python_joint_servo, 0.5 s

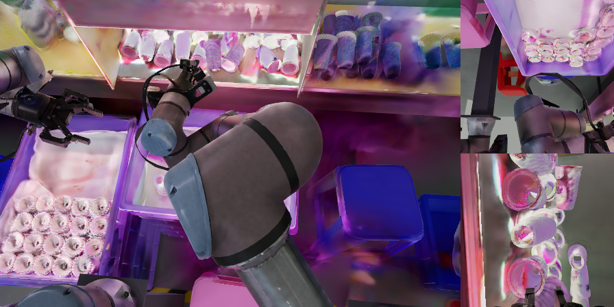R joints 131 -30 85 -210 -133 108, 648 183 64, 95 -10 -31, 31 -3 95, 21. L joints 114 -62 105 -79 -143 150, 414 400 99, -13 -93 -35, 99 -13 -1, 75. Camera 72 3 751, 41 7 -91, 9 -100 -4
right.servo_j([2.281, -0.518, 1.482, -3.673, -2.326, 1.890])
right.gripper.move(0.021)
left.servo_j([1.981, -1.075, 1.826, -1.379, -2.497, 2.625])
left.gripper.move(0.075)

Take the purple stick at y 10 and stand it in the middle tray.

right.servo_j([2.243, -0.414, 1.300, -3.615, -2.332, 1.880])
right.gripper.move(0.022)
left.servo_j([1.981, -1.075, 1.827, -1.379, -2.497, 2.625])
left.gripper.move(0.074)
